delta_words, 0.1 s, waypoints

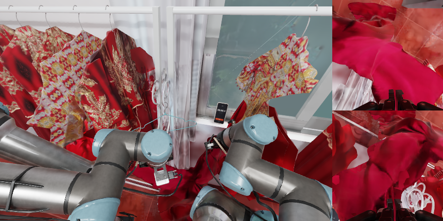R 178 565 415, -15 86 48, -97 -4 -23, 6. L -66 591 355, -11 91 39, -97 -2 -25, 6. Camera 1853, -3 65 76, 100 4 0

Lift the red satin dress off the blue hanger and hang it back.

R right 6 up 2 near 3 tipaway 0 close 6 L right 6 near 5 tipaway 0 close 6
